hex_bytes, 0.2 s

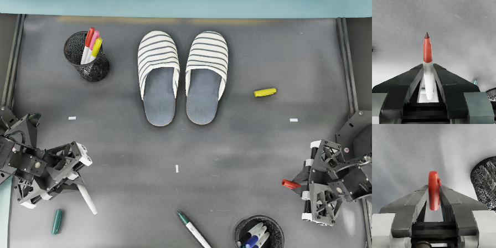R 228 694 70, -25 97 1, -24 -5 -97, 11. L -235 712 74, 33 93 -14, 80 -20 57, 10. Camera 784, -1 96 28, 100 1 0

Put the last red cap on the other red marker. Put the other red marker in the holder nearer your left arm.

78183F75D77376399FFFF78A8567A079C79D99BFFF
